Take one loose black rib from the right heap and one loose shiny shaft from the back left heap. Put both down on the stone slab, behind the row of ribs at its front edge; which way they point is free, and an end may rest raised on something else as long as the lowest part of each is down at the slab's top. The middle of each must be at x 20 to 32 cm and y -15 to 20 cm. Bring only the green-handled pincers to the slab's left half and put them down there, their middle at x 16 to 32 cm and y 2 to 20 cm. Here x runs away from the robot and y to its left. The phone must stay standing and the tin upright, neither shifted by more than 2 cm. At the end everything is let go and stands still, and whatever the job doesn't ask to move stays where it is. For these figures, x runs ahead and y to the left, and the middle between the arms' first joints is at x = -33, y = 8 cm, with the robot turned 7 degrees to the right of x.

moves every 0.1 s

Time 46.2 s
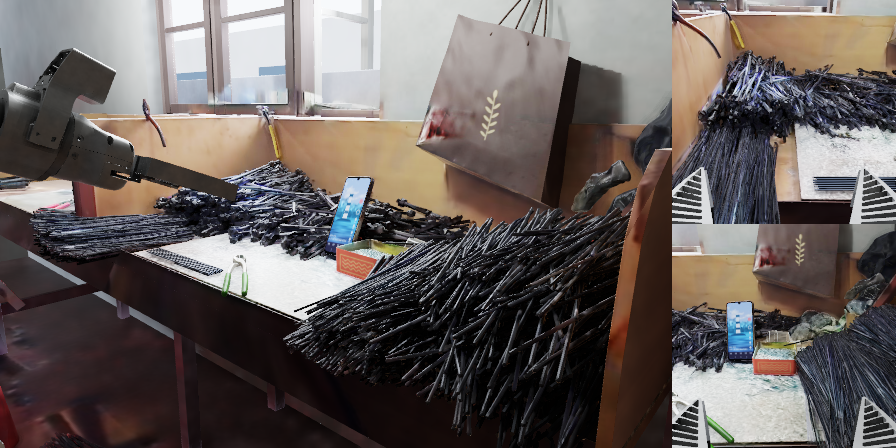C513 R458529421565539565572499430119e331479319 L363533509562540567573500432119e250475394

R500503505498498501460
R500506511497496501460
R499511525494491502460
R499517535490486503480
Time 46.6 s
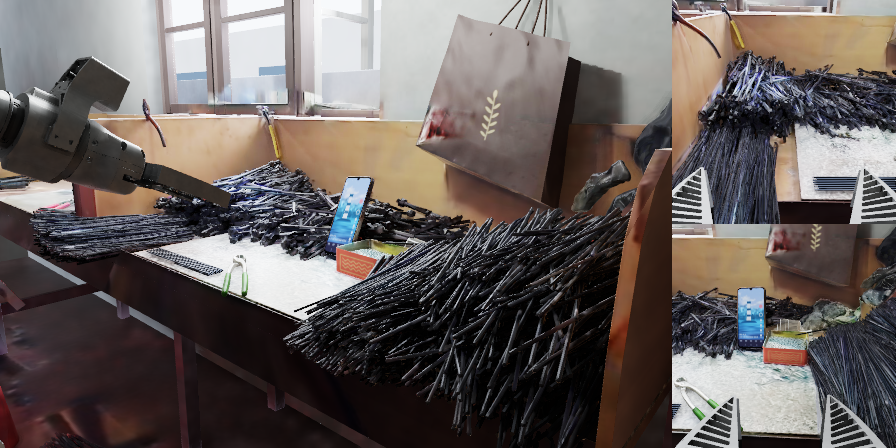C513 R457534426558546567577496436062e340489320 L363533509562540567573500432119e250475394

R500521548487482504487
R501524557485479504500
R503524562484477504500e636581541
R505524563484476504500e647552543
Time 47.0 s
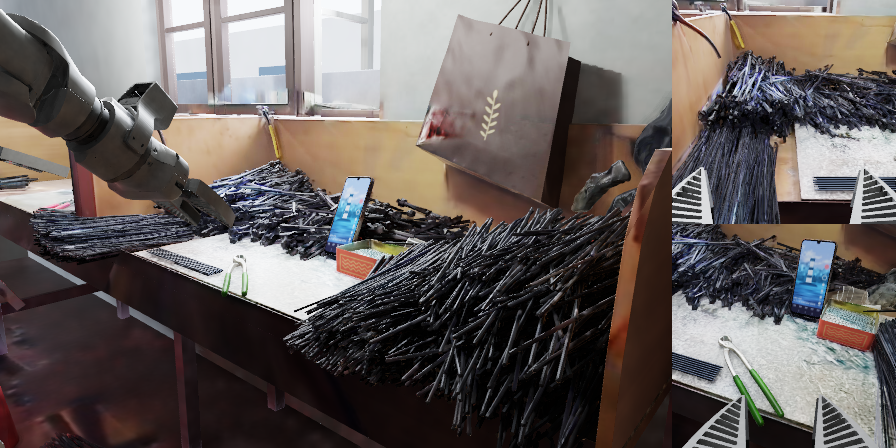C513 R453547447532564570592494462055e377517328 L363533509562540567573500432119e250475394

R509524562483476503500e665510531
R516525557481478502500
R513534559479476504500e662453552
R522541560475474503500e653440571
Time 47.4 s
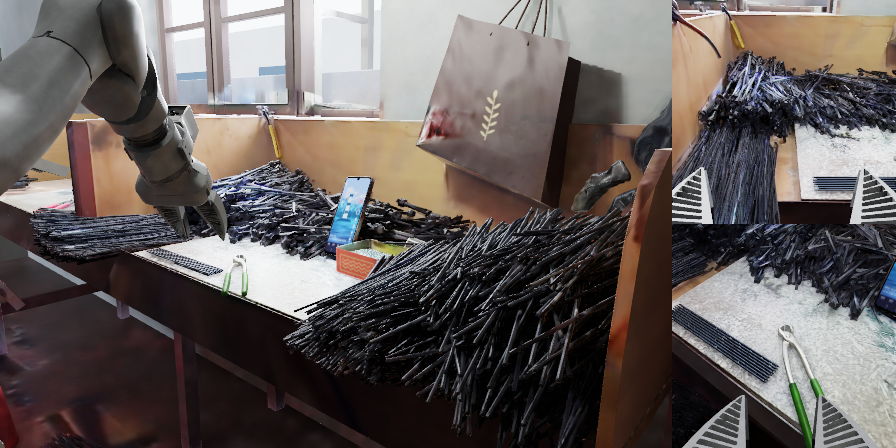C513 R444558468507576565600498492055e421517342 L363533509562540567573500432119e250475394

R540538550478480500500e623438571
R545536545481484499500e591442568
R544524534487490498500e562453552
R540510527493495497500e538466536
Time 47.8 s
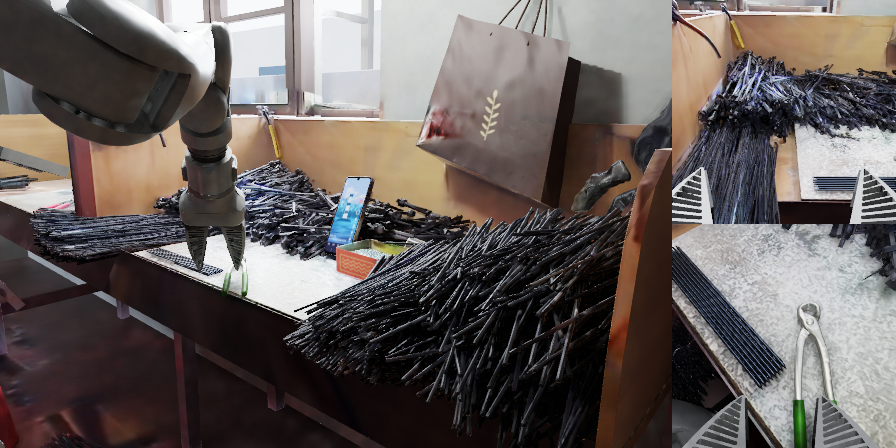C513 R449574480493588547599501512055e448503362 L363533509562540567573500432119e250475394

R530492519500499497500
R510492509
R502497502
hold
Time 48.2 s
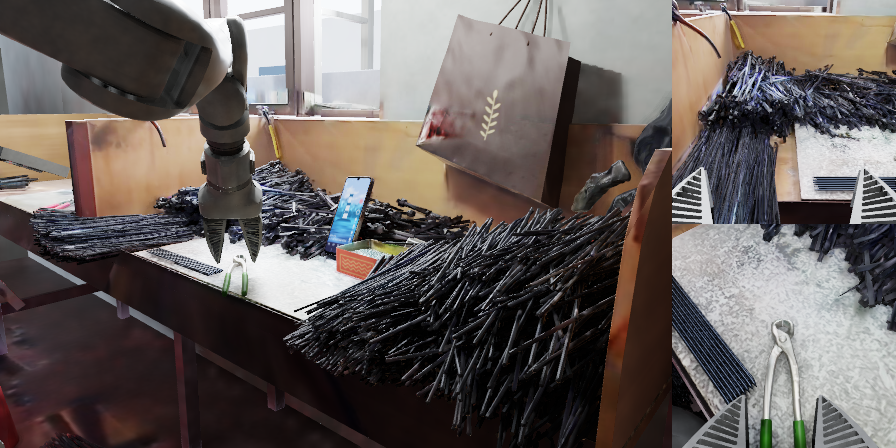C513 R453572484495588547599499513055e451499366 L363533509562540567573500432119e250475394

hold
R501501501500500499494
R501503502500500499494
R500504503
R500504504e505494500
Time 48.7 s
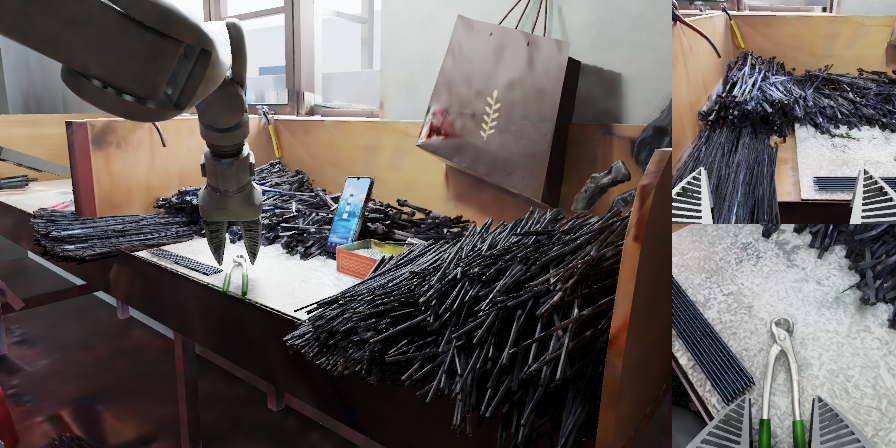C513 R453574484495588547599499513048e451499366 L363533509562540567573500432119e250475394

R500503505e506492500
R505500505
R503501504
R501504503
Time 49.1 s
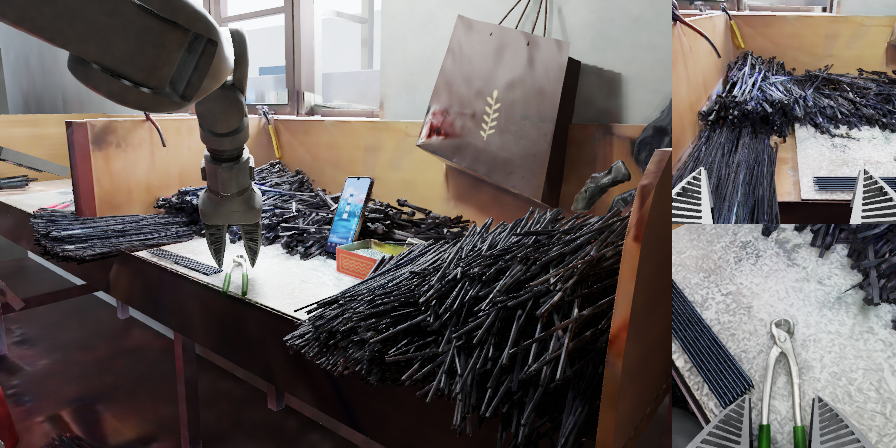C513 R453575485495588547599498513048e452498366 L363533509562540567573500432119e250475394

R500503504
R499503505e505494501
R499504504e506493501
R506500505
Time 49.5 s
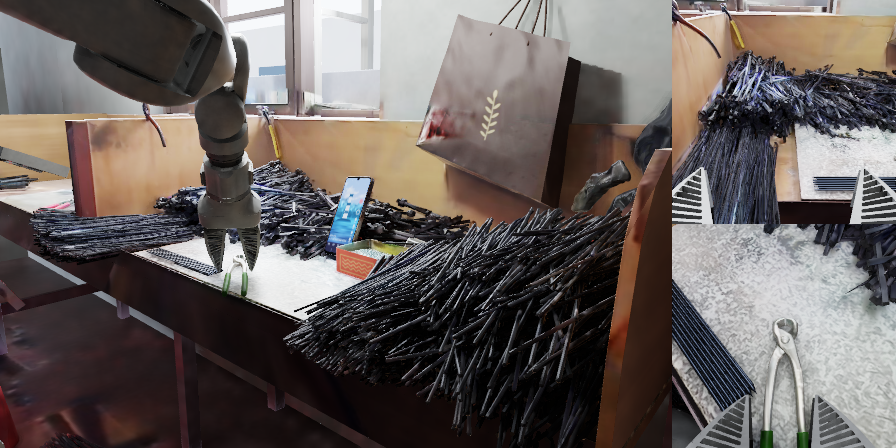C513 R453577486495588547599499513048e453497367 L363533509562540567573500432119e250475394

R503501504
R500502503
R500501503
R501501503e504495500
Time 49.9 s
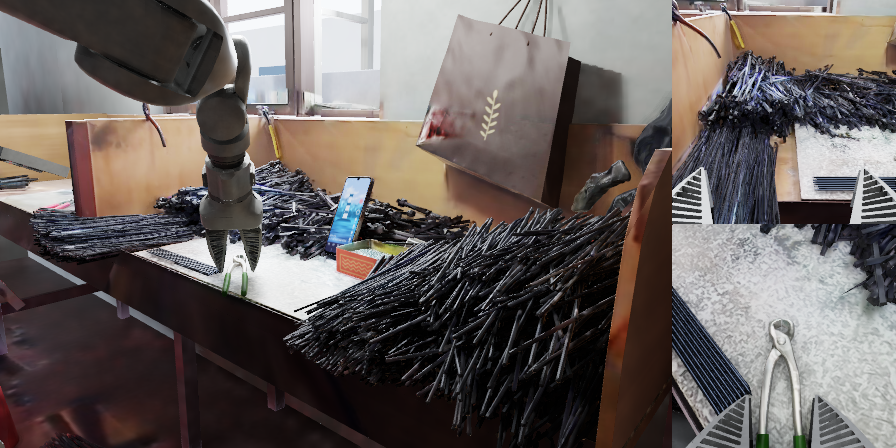C513 R453578487495588547599499513048e453496367 L363533509562540567573500432119e250475394

R500501502e504495500
R504497502
R500500500
R500500500
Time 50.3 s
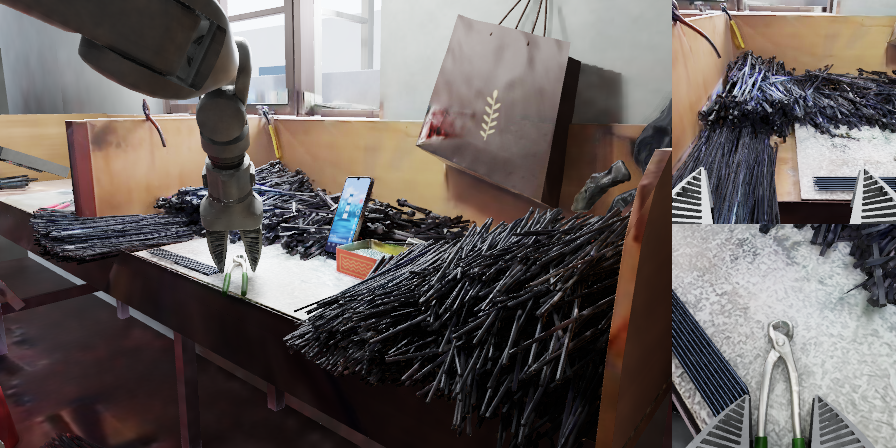C513 R453578487496588547599498513048e454495368 L363533509562540567573500432119e250475394

hold
hold
R499500500500500500470
R499500500500500500470
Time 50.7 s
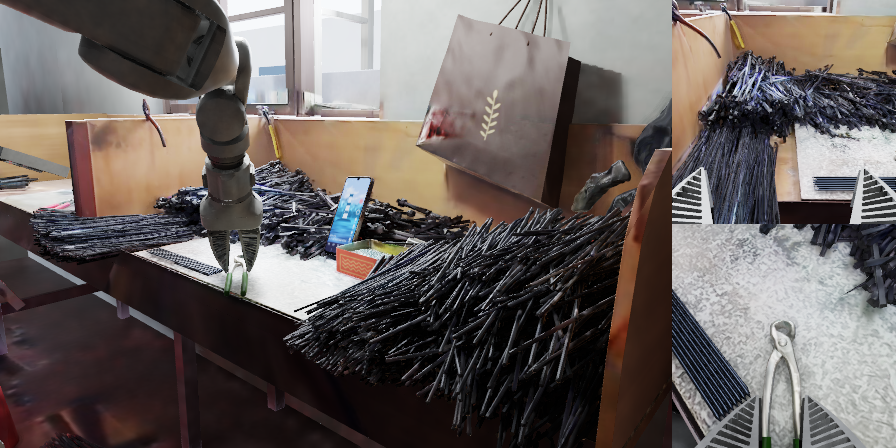C513 R453578487496588547599498513032e454495368 L363533509562540567573500432119e250475394

R500500500500500500486
R500500500500500500487
R500500500500500500487
R500500500500500500487
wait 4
R499493501500499500490
R499486502500498500490
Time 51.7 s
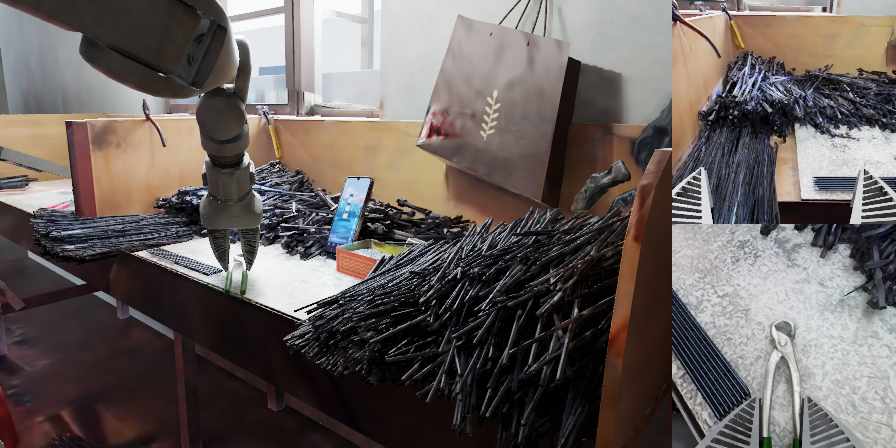C513 R453577487495588547599498514032e455494369 L363533509562540567573500432119e250475394

R492479511500491500490
R486475520500485500490
R480476535501479500490
R474480545502474500490
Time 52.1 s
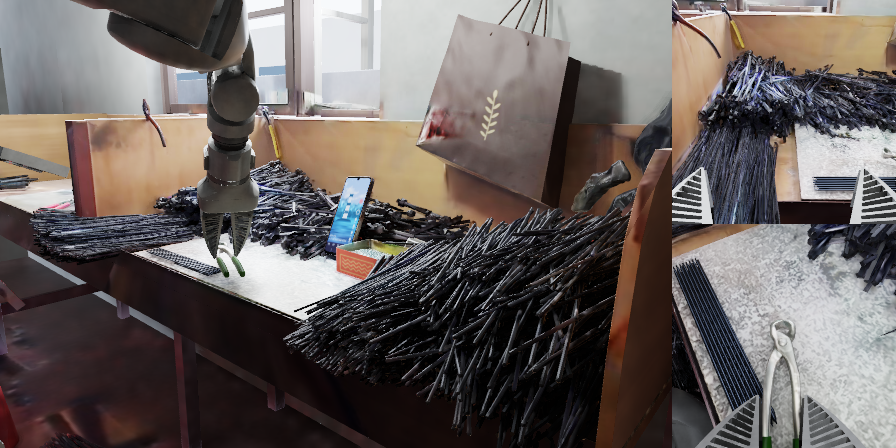C513 R445572494483589543593500537032e458488377 L363533509562540567573500432119e250475394

R472483549502475500490
R473485549503478499490
R472492547502481499490
R470497545502483500490
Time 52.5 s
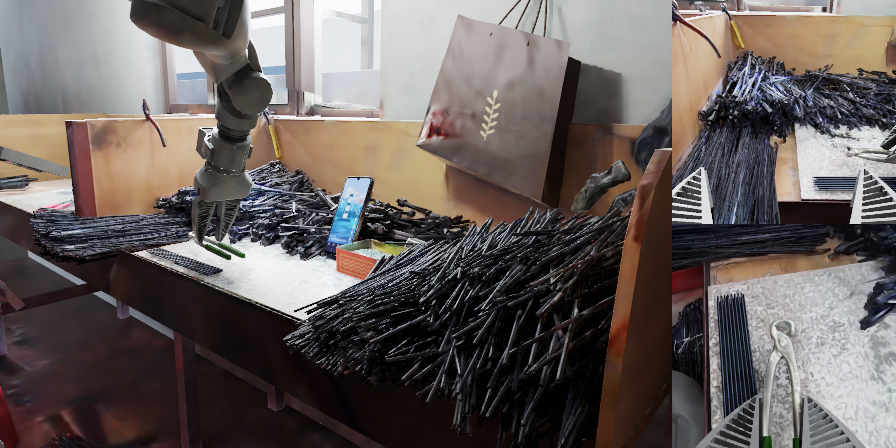C513 R434570510471588537578500562032e455483396 L363533509562540567573500432119e250475394

R471500542502486500490
R472503537501487500490
R480509525500491500490
R487512516501496500490
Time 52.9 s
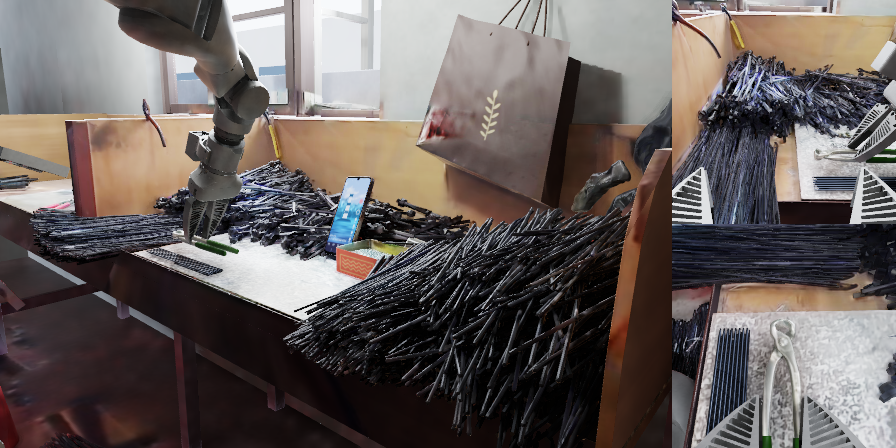C513 R425573521466588533568499573032e447483410 L363533509562540567573500432119e250475394

R493515507
R494517502
R497510501
R498504501e494506502
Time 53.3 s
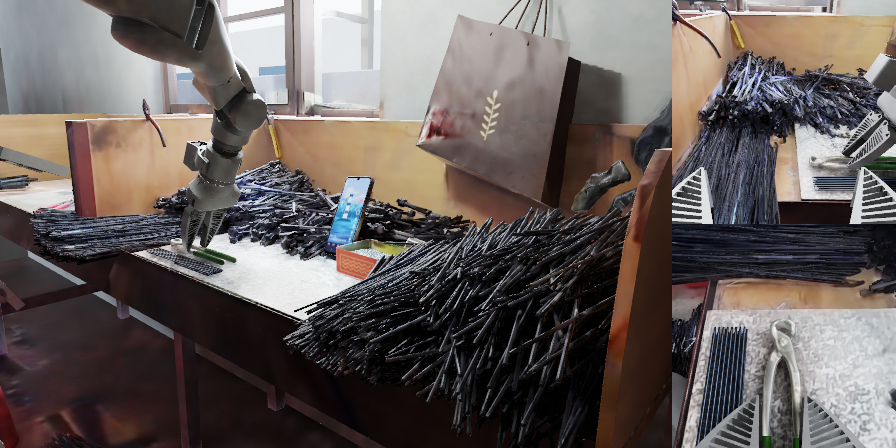C513 R424577523466588533568499573032e444485412 L363533509562540567573500432119e250475394

Re496504502
R496501499
R498501499
R498501499
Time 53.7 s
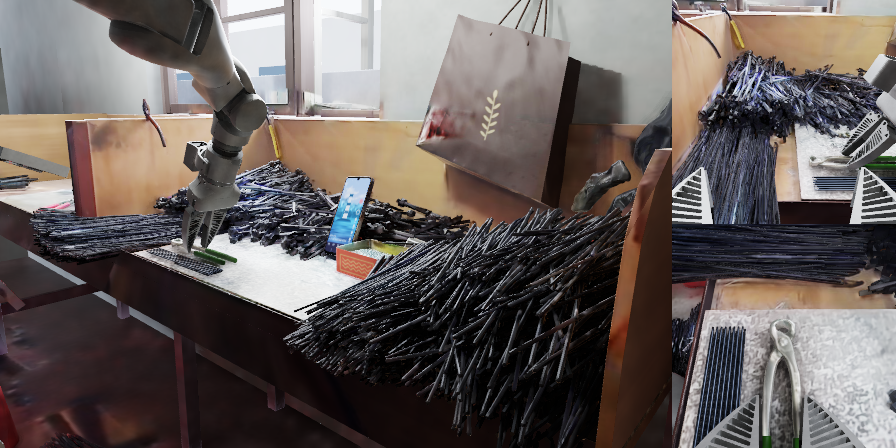C513 R424577523466588533568498573032e443486412 L363533509562540567573500432119e250475394

hold
hold
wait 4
R500499500500500500514
R500500500500500500512
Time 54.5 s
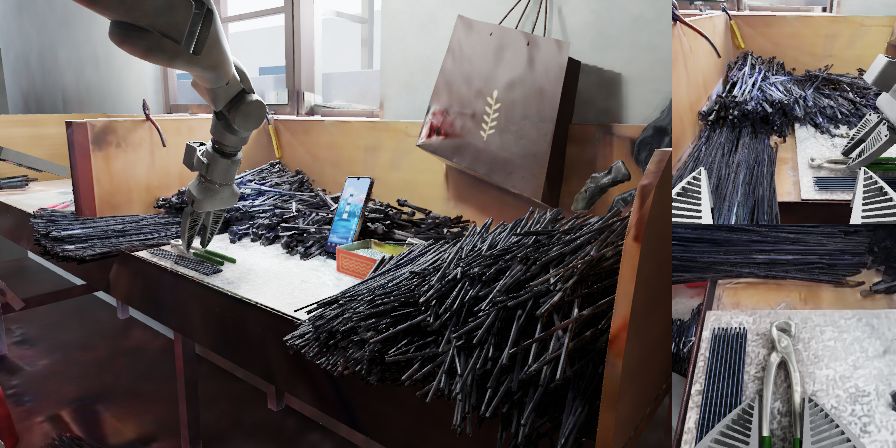C513 R424577523466588533568499573037e443486412 L363533509562540567573500432119e250475394

R500500500500500500509
hold
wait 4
R502493499
R504485497
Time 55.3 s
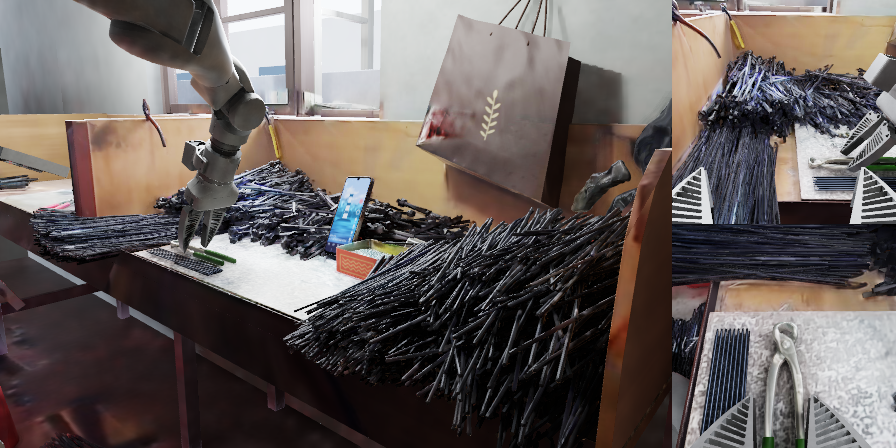C513 R423576522466588533568499574042e445485410 L363533509562540567573500432119e250475394

R514470490500502500500
R523460483500504500500
R539468470499509499500
R550479461499514499500
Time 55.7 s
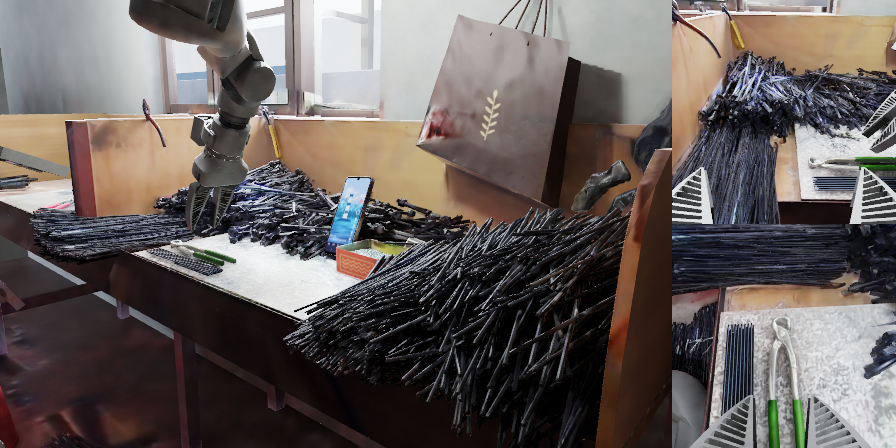C513 R433563514468588535573500568042e454481401 L363533509562540567573500432119e250475394

R556486455498517499500
R555489453498517499500e516502451
R554490453498517499500e511504453
R551494450497516499500
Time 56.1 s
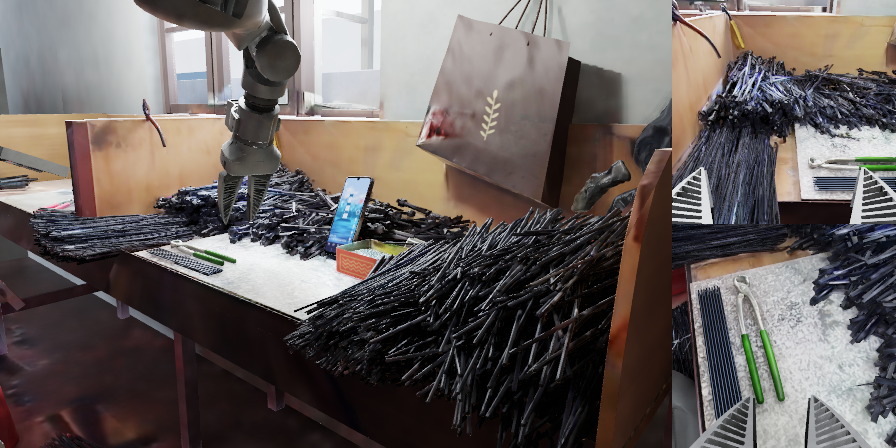C513 R454557498477589540587500550042e461480383 L363533509562540567573500432119e250475394

R550493451497516500500
R552490453498516499500
R553490453498516499500
R553490453498515499500
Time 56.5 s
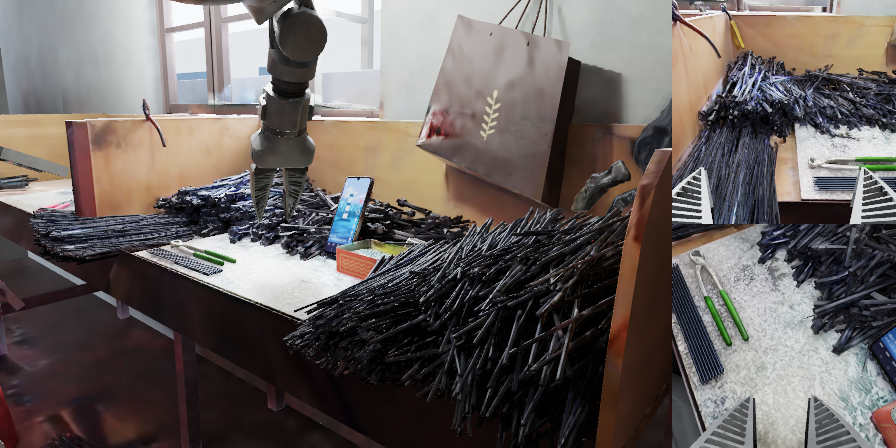C513 R473552481486590542595500530042e464477368 L363533509562540567573500432119e250475394

R553490454498515499500
R553490455498515499500
R553489455498514500500
R554489455499514500500
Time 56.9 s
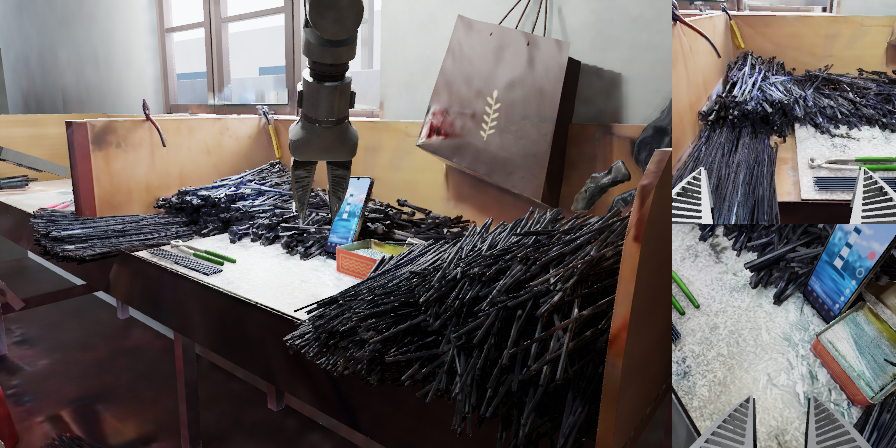C513 R494548465495591542599500511042e465473357 L363533509562540567573500432119e250475394

R553487456499514499500e497494480
R553486457499514499500e497495484
R549493453498514500500
R551490454498514500500
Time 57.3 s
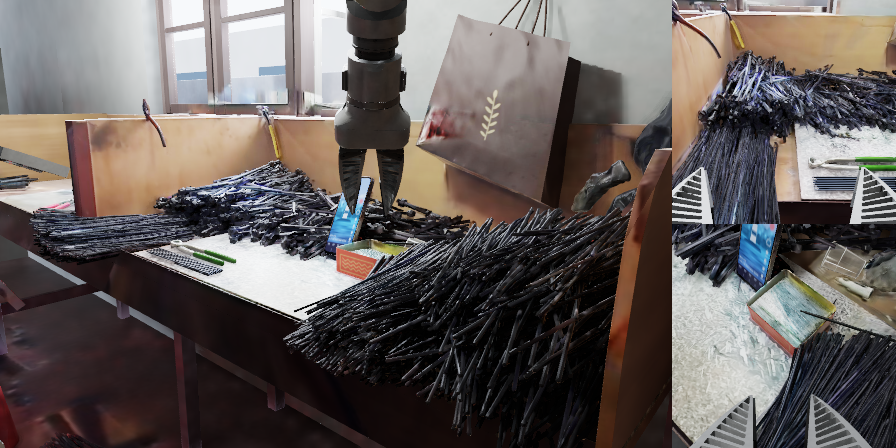C513 R515542449503591541600500493042e464470351 L363533509562540567573500432119e250475394

R553488455498514500500
R554487457499514499500
R551497463499513499500
R547508469499511499500
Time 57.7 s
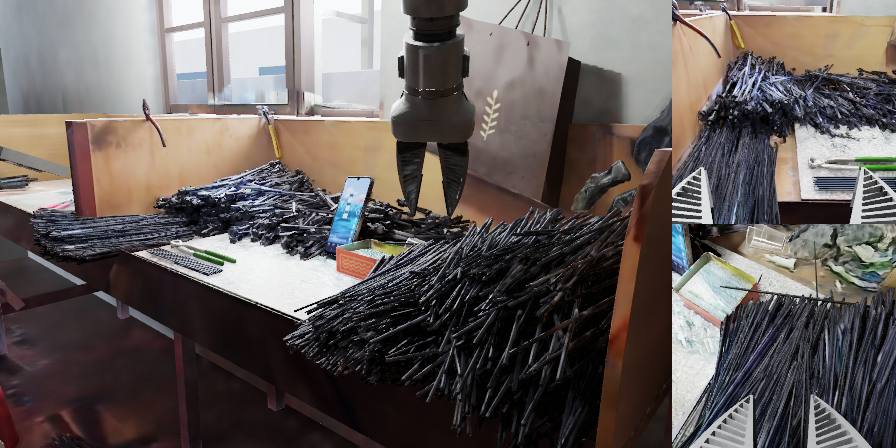C513 R536541433511592537597499474042e465468350 L363533509562540567573500432119e250475394

R532510483500507500500
R520507492500504500500e501508511
R510503498e500507507
R500506500
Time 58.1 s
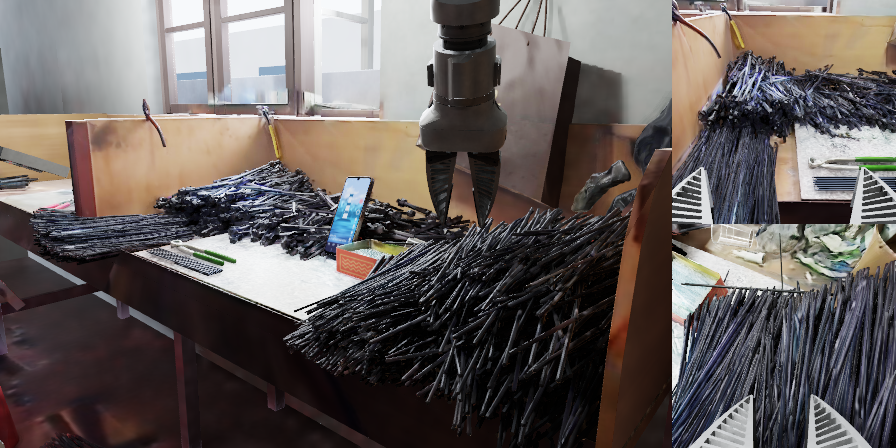C513 R543543429513592537595499469042e465469354 L363533509562540567573500432119e250475394

R499503500
hold
hold
hold
R497499492500501500487
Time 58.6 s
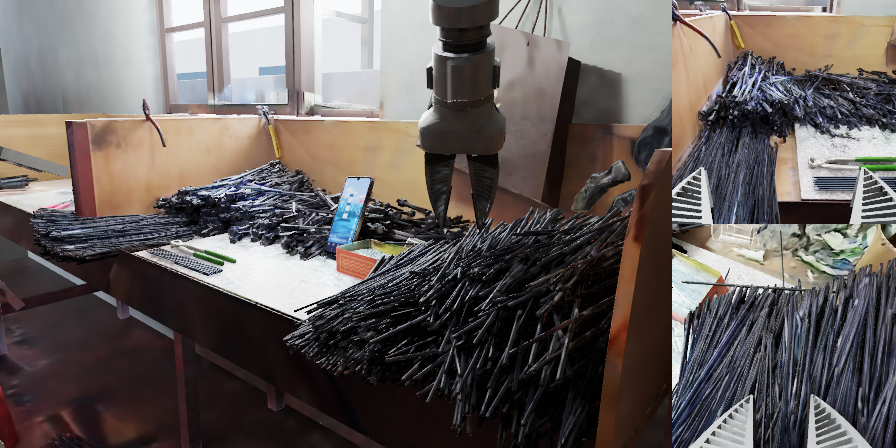C513 R543543429513592537595499469038e465469352 L363533509562540567573500432119e250475394

R494499485500501500487
R486500463498503500493
R479501446497505501500
R476506435496505501500
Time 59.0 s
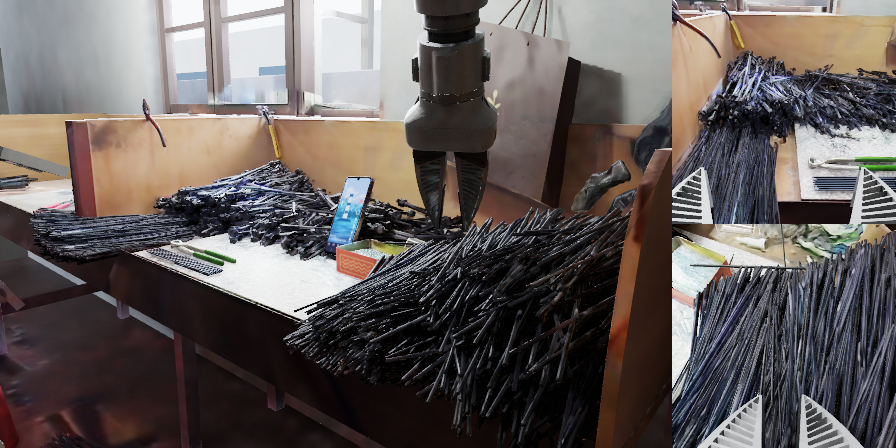C513 R537541417514592537594500466027e461467340 L363533509562540567573500432119e250475394

R476510433495505501500
R482512447495504501500
R475524453494503504500e479516478
R475527461494502505500e483513483
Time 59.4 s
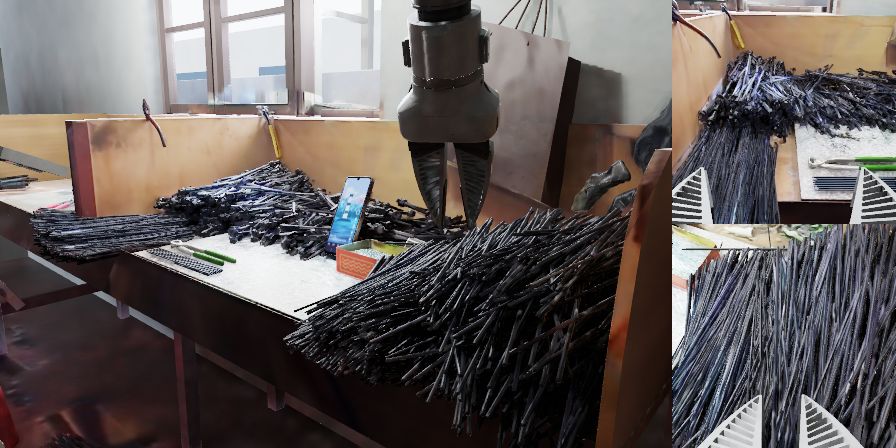C513 R535538405518592535592497462027e455467330 L363533509562540567573500432119e250475394

R479526471495501504500e488509488
R483526482496501504500
R491514493498500503500
R497504498
